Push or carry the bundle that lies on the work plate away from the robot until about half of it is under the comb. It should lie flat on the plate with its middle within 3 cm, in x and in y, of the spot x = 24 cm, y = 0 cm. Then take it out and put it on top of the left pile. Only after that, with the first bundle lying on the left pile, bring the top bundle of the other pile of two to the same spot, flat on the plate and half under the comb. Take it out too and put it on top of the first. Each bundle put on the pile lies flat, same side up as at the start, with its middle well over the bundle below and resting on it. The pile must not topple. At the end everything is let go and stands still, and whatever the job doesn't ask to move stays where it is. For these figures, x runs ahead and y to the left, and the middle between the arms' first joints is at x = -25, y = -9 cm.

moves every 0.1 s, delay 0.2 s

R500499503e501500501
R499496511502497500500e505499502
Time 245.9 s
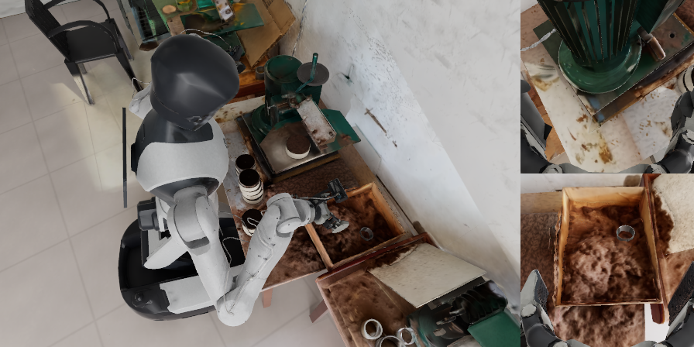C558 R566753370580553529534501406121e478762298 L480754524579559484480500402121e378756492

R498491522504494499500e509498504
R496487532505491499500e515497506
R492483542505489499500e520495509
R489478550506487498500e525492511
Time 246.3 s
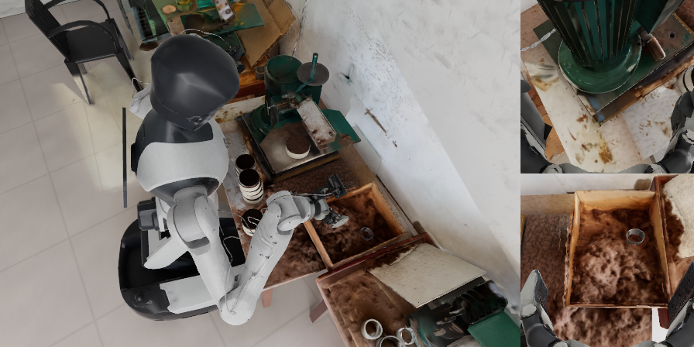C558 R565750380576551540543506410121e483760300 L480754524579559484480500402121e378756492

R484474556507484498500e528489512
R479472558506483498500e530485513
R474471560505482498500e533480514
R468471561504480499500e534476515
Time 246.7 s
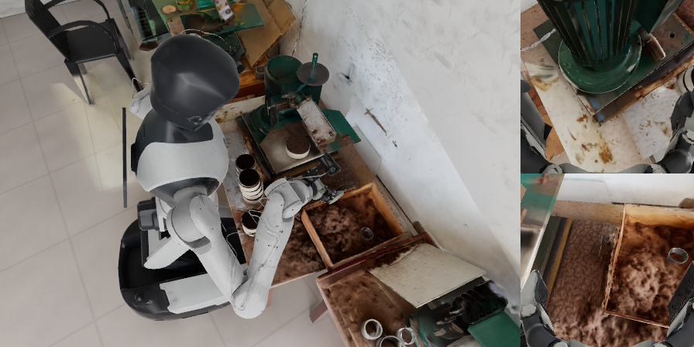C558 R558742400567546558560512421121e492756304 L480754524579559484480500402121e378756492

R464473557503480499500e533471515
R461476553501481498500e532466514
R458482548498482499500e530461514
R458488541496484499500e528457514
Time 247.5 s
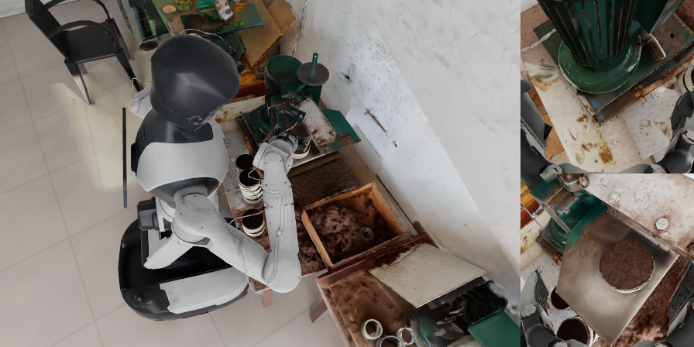C558 R526730439529550582590513459121e514728314 L480754524579559484480500402121e378756492

R485510506490496499500e504449507
R492511501490499499500e500450506
R499511497490501499500e496453505
R505509493491503499500e493456504
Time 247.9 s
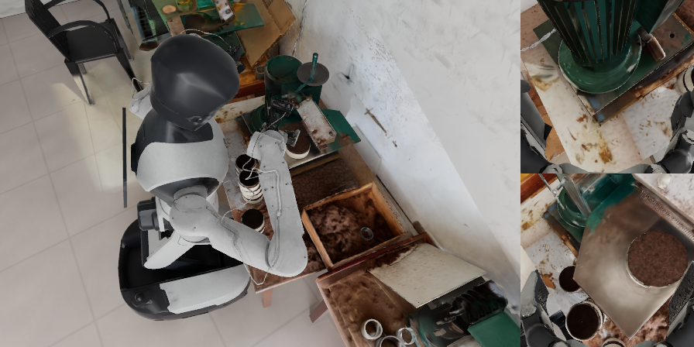C558 R518735442523561576593509464121e516708317 L480754524579559484480500402121e378756492

R509507491492505498500e491461503
R511506490493505498500e490466503
R511504490494505498500e490471502
R511502491495505498500e491477501
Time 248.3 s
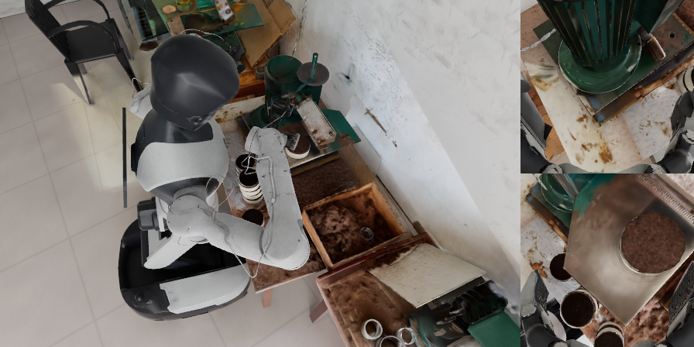C558 R520739439527569567591505458121e514693319 L480754524579559484480500402121e378756492

R508500493497504499500e493483501
R506500496e495490500
R503499499e498496500
hold
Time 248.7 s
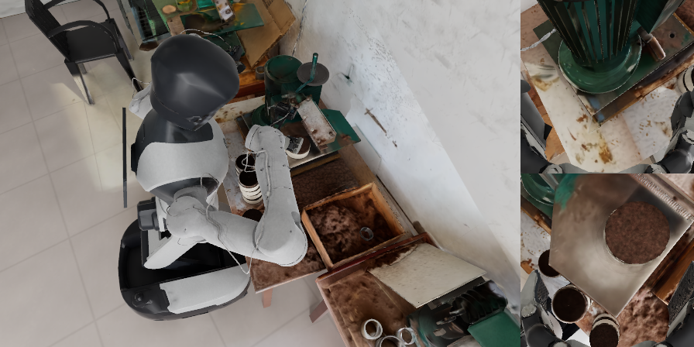C558 R523739436531572562588502453121e511686319 L480754524579559484480500402121e378756492

hold
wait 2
R504505501499508501500
R508511502497516502500
R506515505497517502500
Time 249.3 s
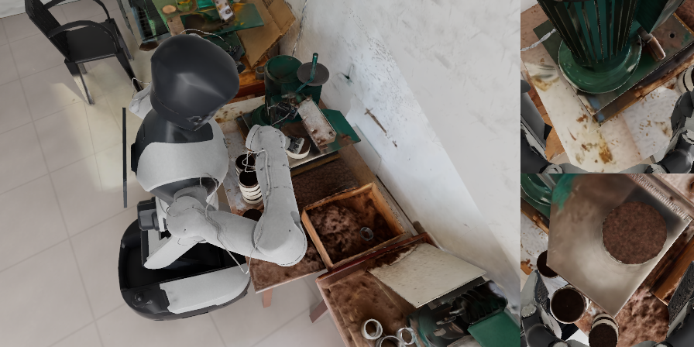C558 R525740435535572559585502448121e512685321 L480754524579559484480500402121e378756492

R507516505498517502500
R505515504498516503500e491471531
R506513503497514502500e482459530
R510506501497512499500
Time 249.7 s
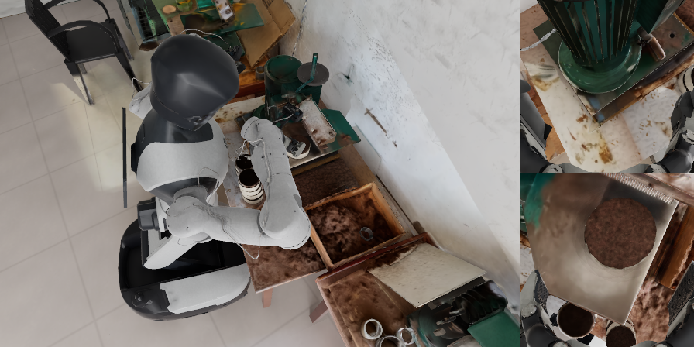C558 R527746437544576547569504428121e513682332 L480754524579559484480500402121e378756492

R507503500498506499500
R505504500499505500500
R505505500499507501500e491486514
R505506500498507500500e489485517
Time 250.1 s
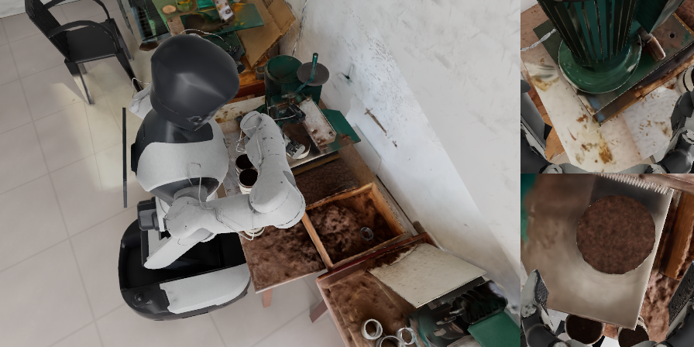C558 R529748438549578539560502420121e508672340 L480754524579559484480500402121e378756492

R506505501499507499500
R505505501499507500500
R502504500499504501500e494493510
R502501500e494494505
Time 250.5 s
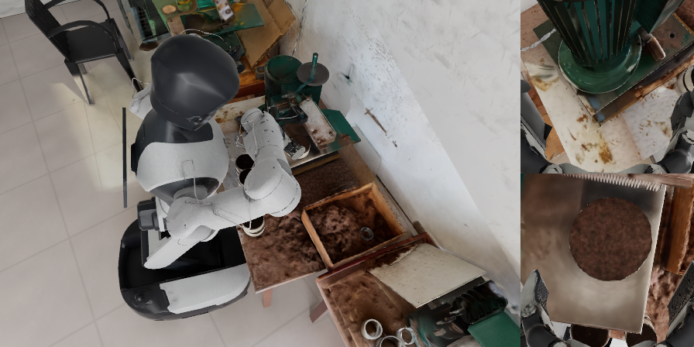C558 R531751438552579532551502414121e506668345 L480754524579559484480500402121e378756492

R502499499
hold
hold
hold
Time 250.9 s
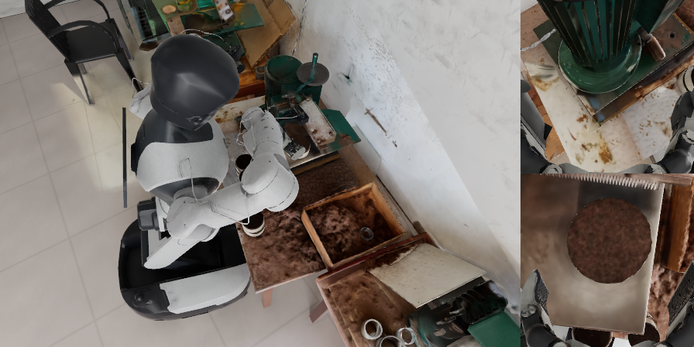C558 R531751438553579531550501413121e505667348 L480754524579559484480500402121e378756492

R501510501
R502516501
R500520500e495496513
R500516501e489490514
R503510499
R502507500
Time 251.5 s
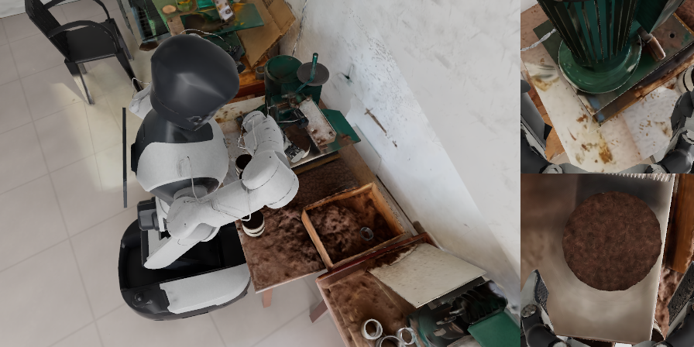C558 R532758439553579532550501413121e504666351 L480754524579559484480500402121e378756492

R501508501e489491511
R500509501e485487514
R504505498
R503505500
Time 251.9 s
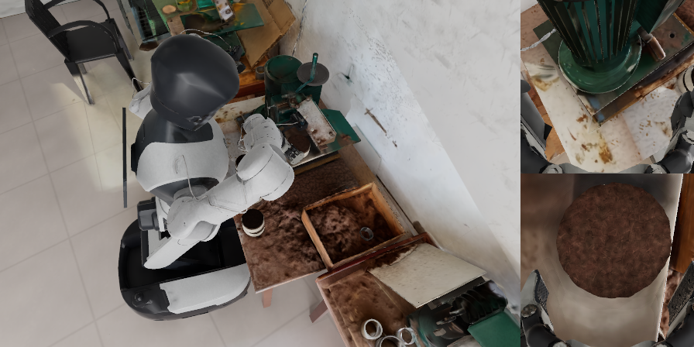C558 R531761439552579532550502413121e501664355 L480754524579559484480500402121e378756492

R501504500e489492510
R500503500e488492509
R503499499
hold
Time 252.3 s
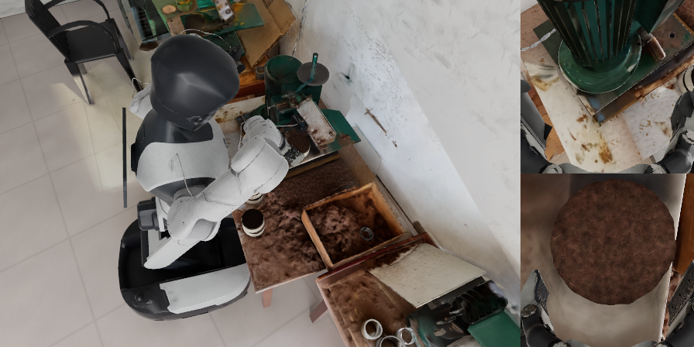C558 R532762439553579532550501413121e498662358 L480754524579559484480500402121e378756492

hold
hold
R500500500500500500460
R500500500500500500460
R500500500500500500460
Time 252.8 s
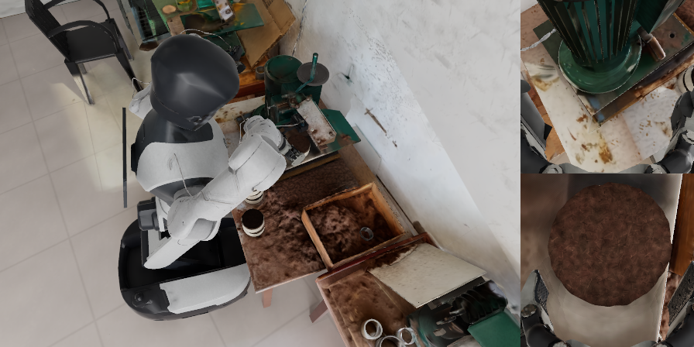C558 R532762439553579531550501413108e497661359 L480754524579559484480500402121e378756492

R500500500500500500460
R500500500500500500460
R500500500500500500460
R500500500500500500460
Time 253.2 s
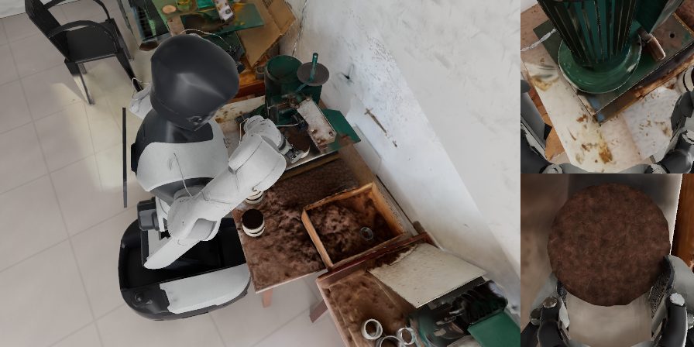C558 R532762439553579531550501413083e497661359 L480754524579559484480500402121e378756492

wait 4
R502500511
R505500523
R510501524500503500490
R514501518500505500490e494503523
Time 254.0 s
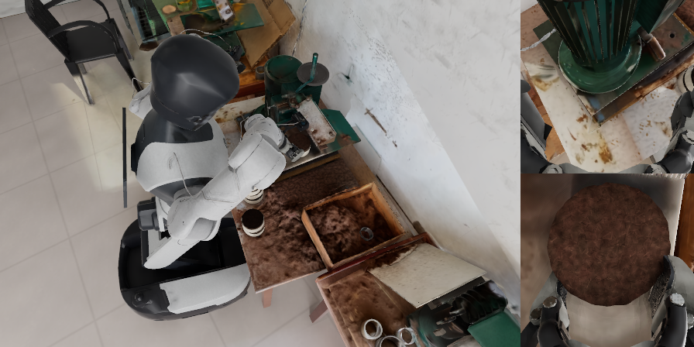C558 R534762443553579531549501413083e497662362 L480754524579559484480500402121e378756492

R509501510e492499516
R511501504499503499490
R513501502500504500490
R512501502500504500490
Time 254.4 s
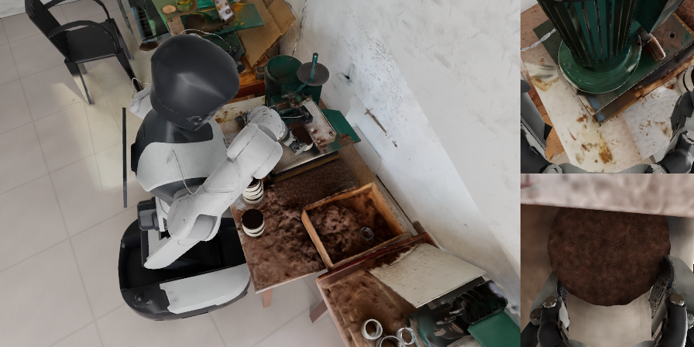C558 R539762448555579528544501410083e496664369 L480754524579559484480500402121e378756492

R507501501
R505501502500502500490
R507501502
R508501501500502500490
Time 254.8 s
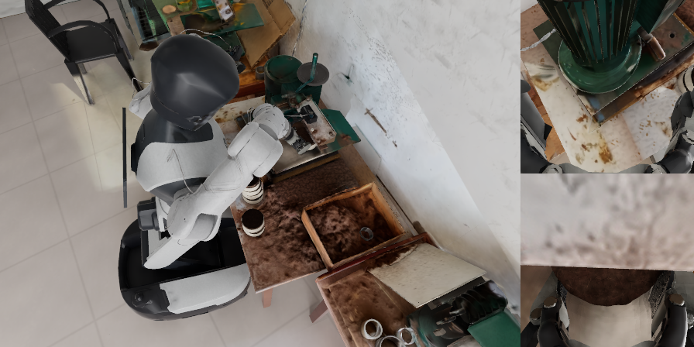C558 R542762449556579526541501409083e496664370 L480754524579559484480500402121e378756492

R508501501500502500490e497501506
R507501502500503500490e497501507
R506501501
R503501500
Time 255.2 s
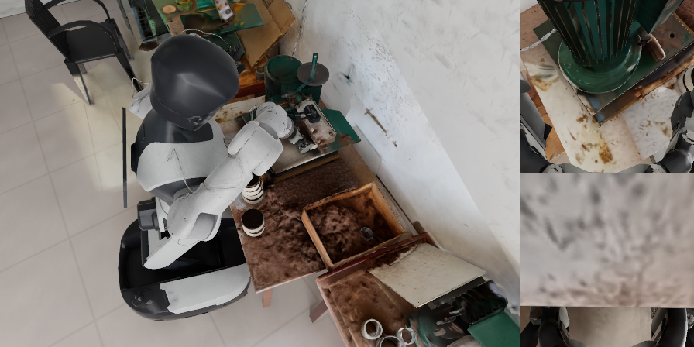C558 R545762450557579525538501408083e496665372 L480754524579559484480500402121e378756492

hold
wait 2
R489501497499497500490
R479501495499494500490
R468501493500491501490
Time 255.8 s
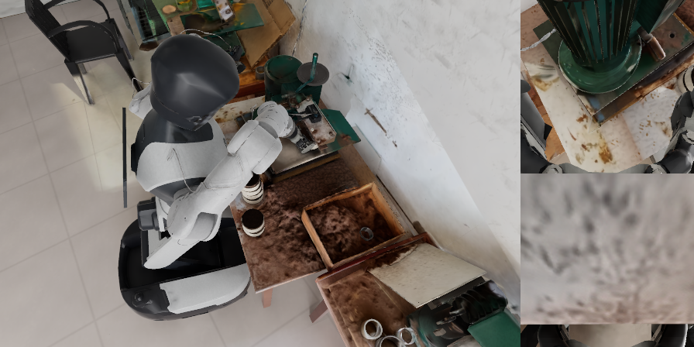C558 R545762450557578525539501408083e495664371 L480754524579559484480500402121e378756492

R464501492500489501490
R467501490499484501490
R471501490499480501490
R476501488500479501490
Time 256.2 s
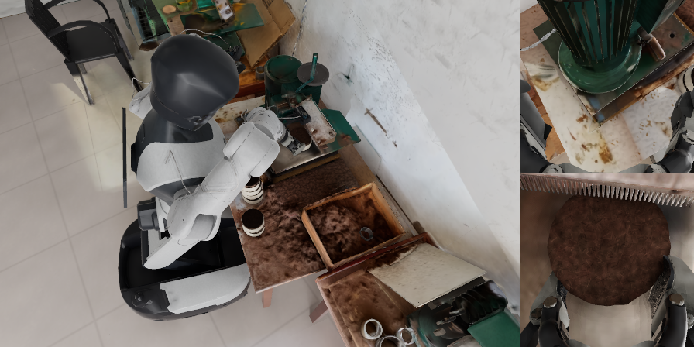C558 R530762447550579536558501418083e493660365 L480754524579559484480500402121e378756492

R480501487500480500490
R482501487499481500490
R482501488499480500490
R484501488499482500490
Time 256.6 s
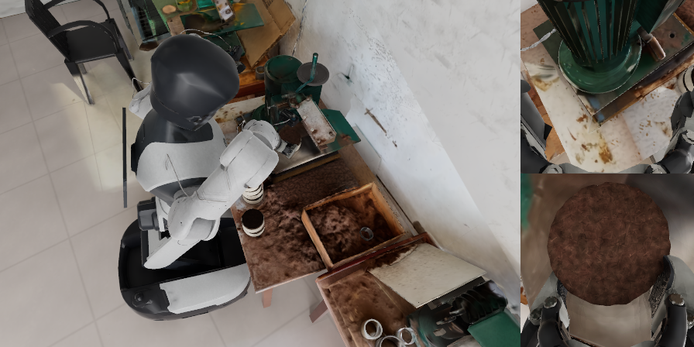C558 R523762444538578549578501437083e492657357 L480754524579559484480500402121e378756492

R486501489499484500490e501499481
R489501491499488500490e502500485
R491501493500492501490
R495501496500496501490
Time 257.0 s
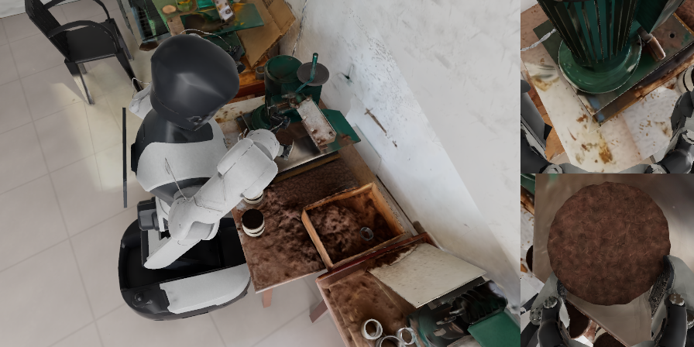C558 R517762441526578556590500457082e492656350 L480754524579559484480500402121e378756492

R499501498
R499501499
hold
R499500499500500500534
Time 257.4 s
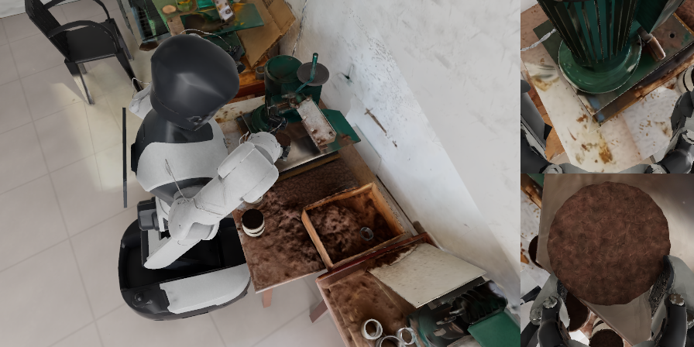C558 R516762440524579557592501460082e492656349 L480754524579559484480500402121e378756492

R499500499500500500534
R500500499500500500528
R501499500500500500509
hold
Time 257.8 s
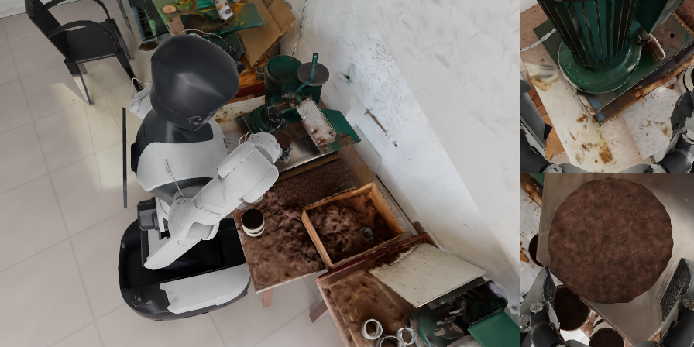C558 R516762439524579557592501460114e492656348 L480754524579559484480500402121e378756492

hold
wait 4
R501500503494500502500
R503500506489500505500
R503498510489499504500
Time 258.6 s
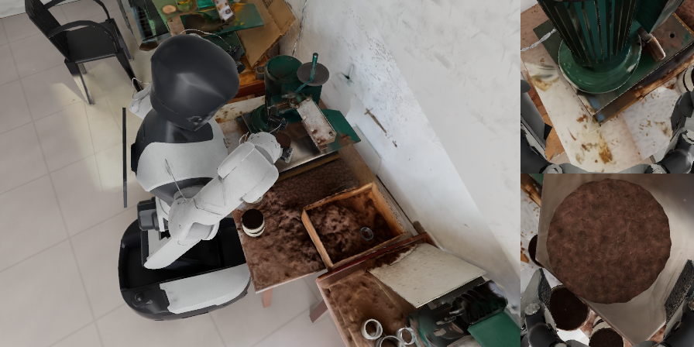C558 R516763439522582553592501460115e492656350 L480754524579559484480500402121e378756492

R503499509490500504500
R501501507493500504500
R502501507493500503500
R501502507490500504500
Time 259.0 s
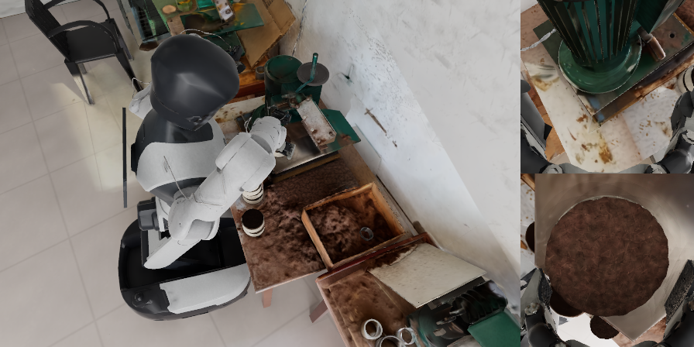C558 R517762442516590540592501460115e491656358 L480754524579559484480500402121e378756492

R500501508492500504500
R500501505497500502500
R499501502
R498502500
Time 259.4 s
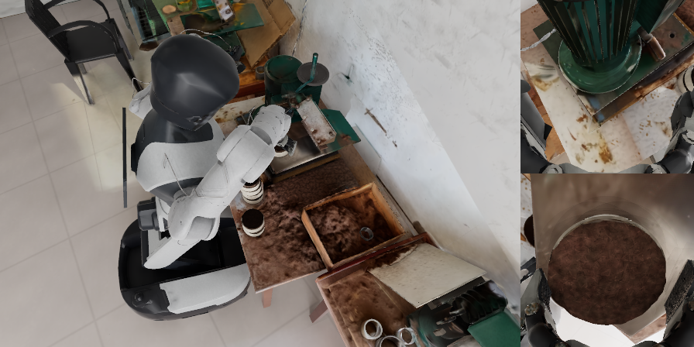C558 R518762444513594532592500460115e491657362 L480754524579559484480500402121e378756492

R498502500
R498502500
R498502500
R498502500
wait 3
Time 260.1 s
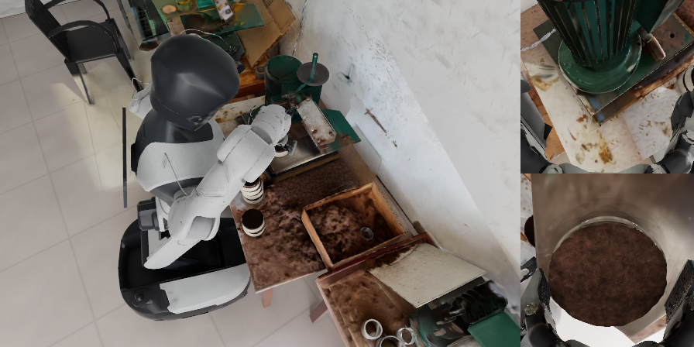C558 R518762444513594532592501460115e491657362 L480754524579559484480500402121e378756492

R500500500500500500460
R500500500500500500460
R500500500500500500460
R500500500500500500460
R500500500500500500460
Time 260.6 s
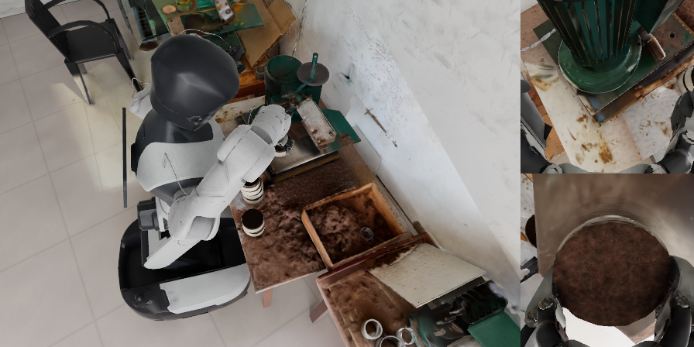C558 R518762444513594532592501460091e491657362 L480754524579559484480500402121e378756492

R500500500500500500460
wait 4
R493493499500497500490
R487486498500494500490
R478483499500487499490
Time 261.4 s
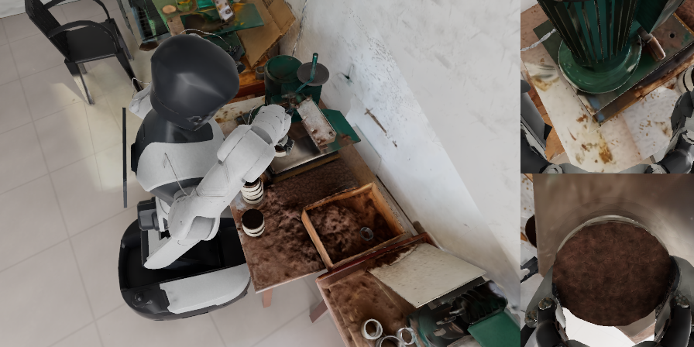C558 R516762444512594532592501462091e490657361 L480754524579559484480500402121e378756492

R473483500501481499490
R467487507501479500490
R466490514501480499490
R462494521500479499490
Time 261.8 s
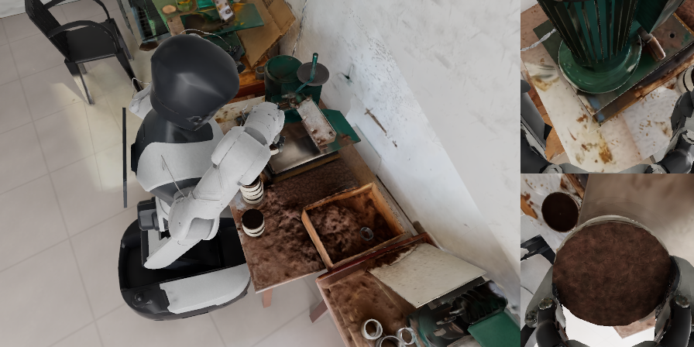C558 R505757444503594534599502485091e487655360 L480754524579559484480500402121e378756492

R460497525500478499490
R460501528501479499490e505509520
R460505528501479500490e508513522
R467523522501483501490
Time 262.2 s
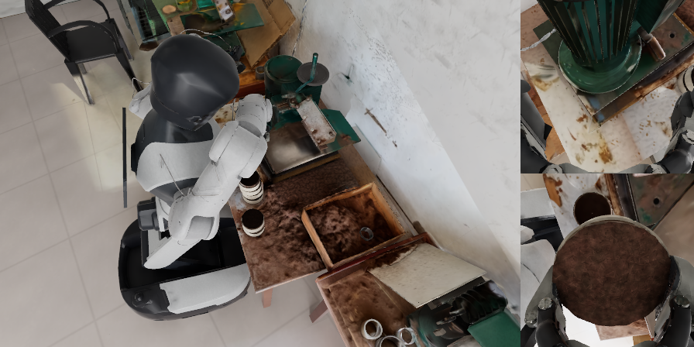C558 R489756453494594533599500516091e487656366 L480754524579559484480500402121e378756492

R477538516500489500490
R489549505499495500490
R498552501e524531519
R502555497499502500490e530537515
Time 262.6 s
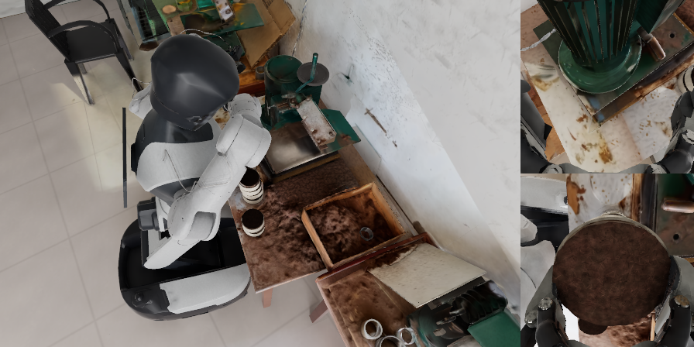C558 R478770460488594532594501534091e491664376 L480754524579559484480500402121e378756492

R497555497500502503490
R499550497500501502490
R503545497499502500490e520537510
R503534499e522536503
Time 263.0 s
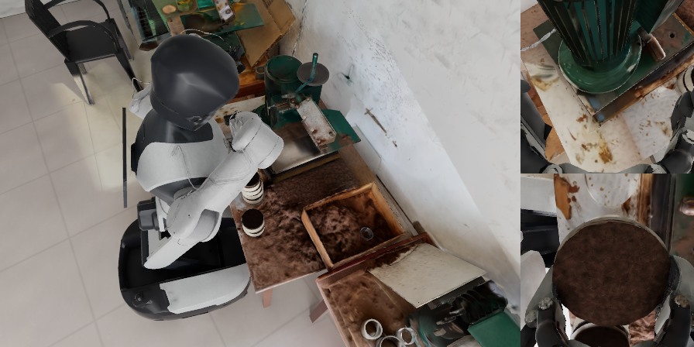C558 R479791459488594532595501532091e499677382 L480754524579559484480500402121e378756492

R498526500
R501513501
R502504501e505507498
R502499502e505504497
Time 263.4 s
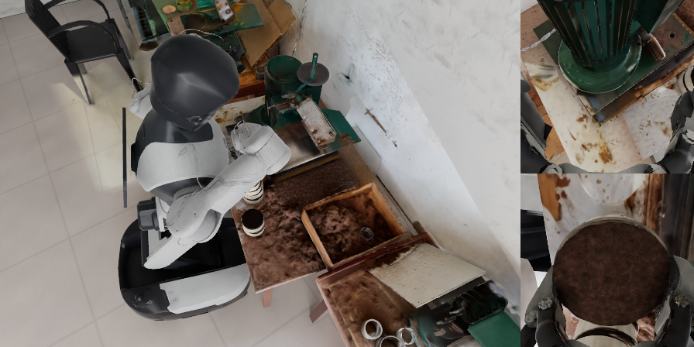C558 R479803458488594531595502531091e504686385 L480754524579559484480500402121e378756492

R501498503
R502498502
R503498502
R502499502
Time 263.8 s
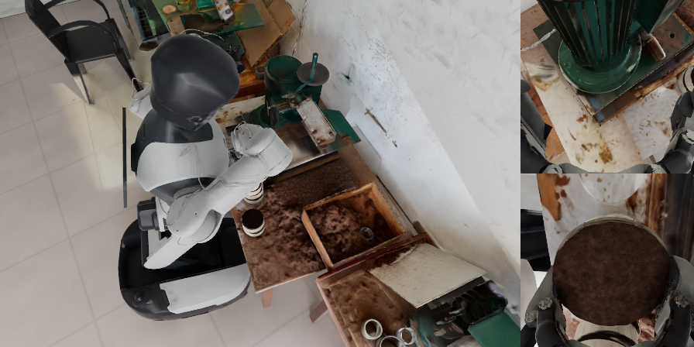C558 R479803458488594532595502531091e505688385 L480754524579559484480500402121e378756492

R501499501
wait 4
R500504500
R500507500
R500509499e511518495
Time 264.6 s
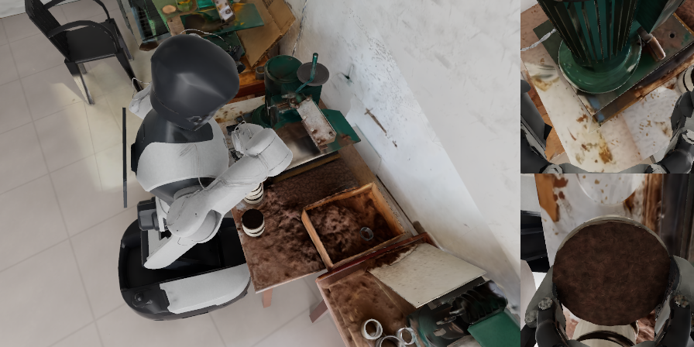C558 R479802458489594532595501531091e506689384 L480754524579559484480500402121e378756492

R500509499e514522493
R497508501
R497507501
R499506500e508515495
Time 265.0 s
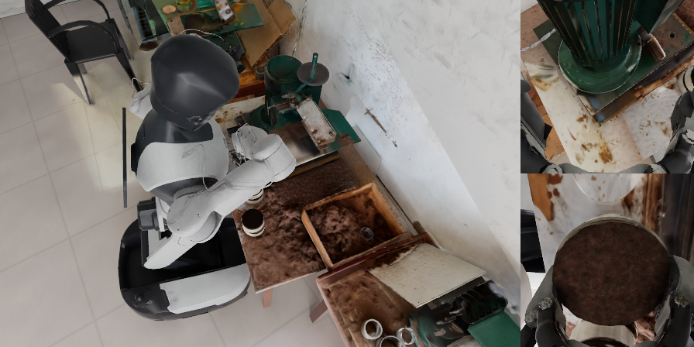C558 R479806458489594532595501531091e508694383 L480754524579559484480500402121e378756492

R499504500e508513495
R497501501
hold
hold
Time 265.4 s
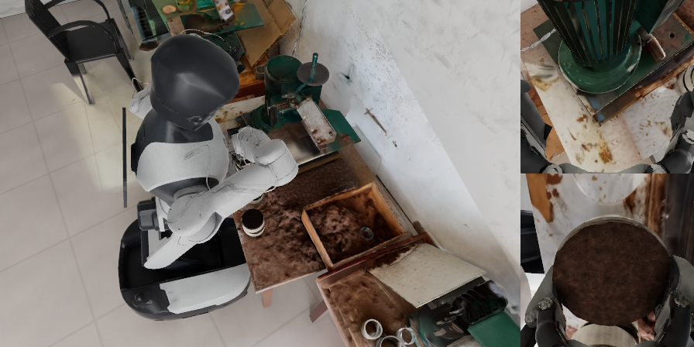C558 R479807458489594532595501531091e510697382 L480754524579559484480500402121e378756492

hold
R499500500500501500517
R500500500500501500517
R499500500500500501514
hold
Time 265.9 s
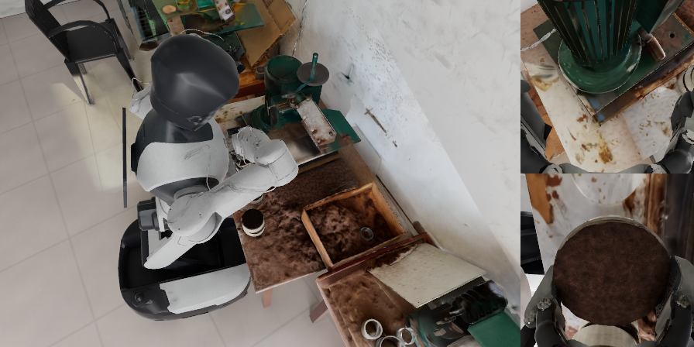C558 R479807459489594532595500530104e510698382 L480754524579559484480500402121e378756492

hold
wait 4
R500487500
R500474500500499499500
R499457503
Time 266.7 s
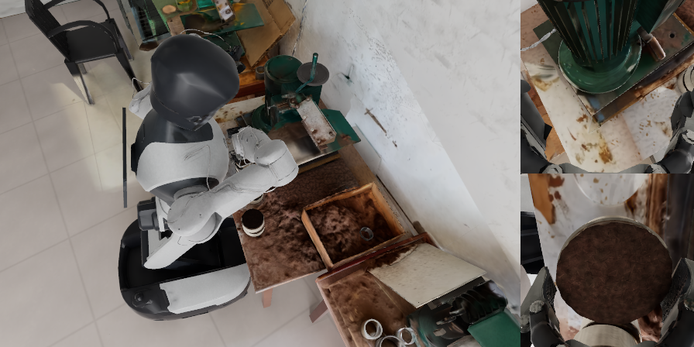C558 R479806458488594532595502530107e510696381 L480754524579559484480500402121e378756492

R498448503501498500500e503481481
R499443504501497500500e503482479
R499442504
R498442505
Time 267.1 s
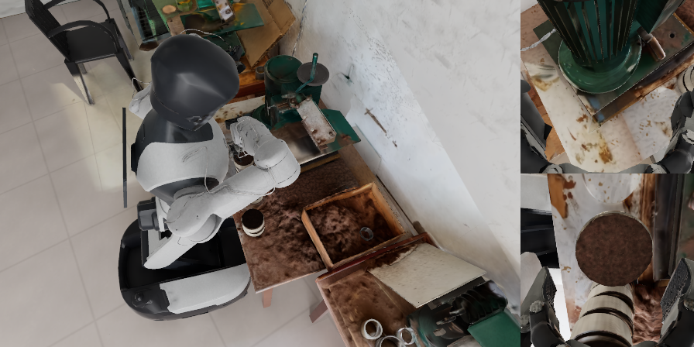C558 R479787458488594531595502532107e510688375 L480754524579559484480500402121e378756492

R499443504501498499500
R503446495503497499500
R508448486504498500500
R513467468505499501500
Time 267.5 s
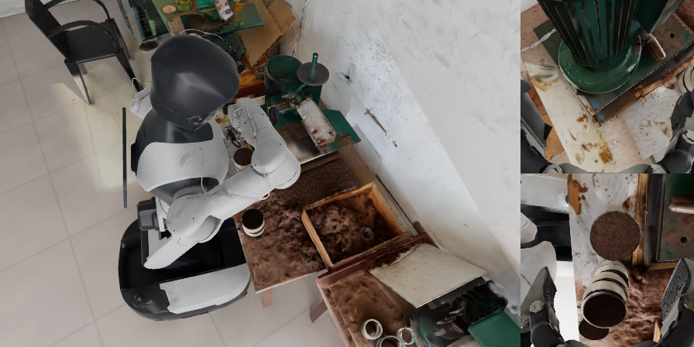C558 R478764458487594532594502534107e510680365 L480754524579559484480500402121e378756492

R517484456508499502500
R519496448507499502500
R519500448507499502500
R519501448507499503500
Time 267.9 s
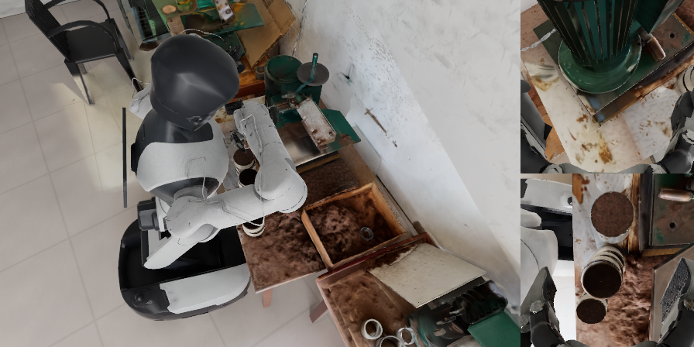C558 R486755440483589542593501536107e511679339 L480754524579559484480500402121e378756492

R519501448507500503500
R518504449507501503500
R517507449507500503500
R513517451506500503500
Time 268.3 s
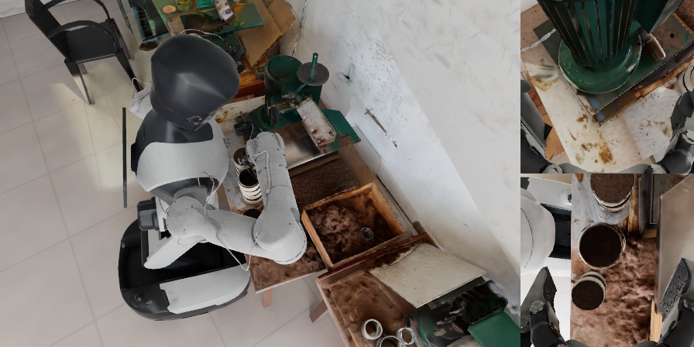C558 R493756421480584550593500537107e508687314 L480754524579559484480500402121e378756492

R510524454505500503500
R503534460503500503500
R500541466503500502500
R492547472
